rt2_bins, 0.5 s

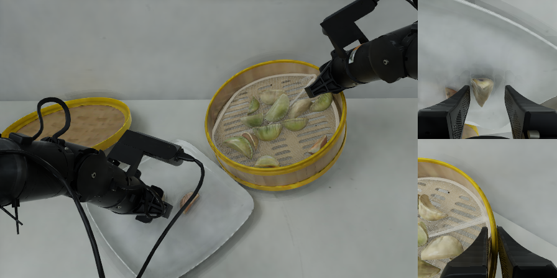R 542 -196 144, 72 9 -69, 40 -86 31, 9. L 341 136 40, 40 -19 -90, 43 90 0, 43. Camera 9 23 531, 70 0 -72, -1 -100 -2

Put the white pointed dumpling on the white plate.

0 129 127 125 130 130 128 255 120 132 142 128 128 128 142
